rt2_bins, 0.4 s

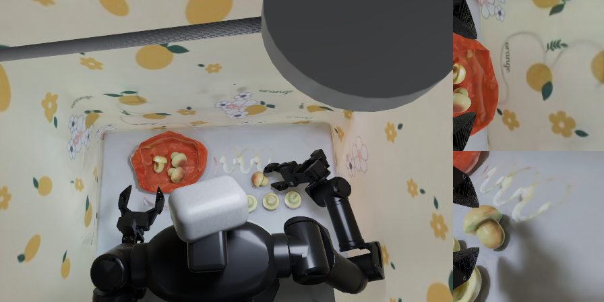R 294 -222 72, 12 52 -84, -79 -46 -40, 54. L 269 236 232, 96 -12 -26, -13 -99 -1, 92. Camera 6 -47 1377, 30 -1 -95, -7 -100 -1

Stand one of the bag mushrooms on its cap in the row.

0 128 121 124 149 161 88 106 128 128 128 128 128 128 0
